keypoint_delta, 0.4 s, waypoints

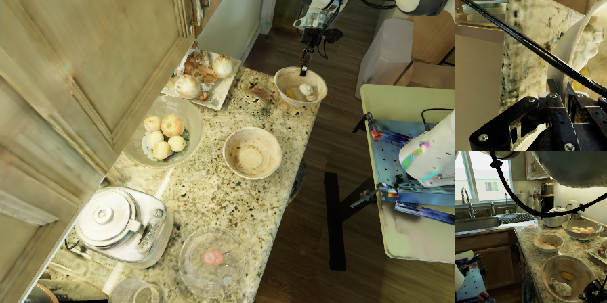R 304 897 811, -20 64 -74, -14 -77 -63, 11. Camera 961, 0 89 46, 100 0 0

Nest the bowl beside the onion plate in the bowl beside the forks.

R497431485508522526504521514
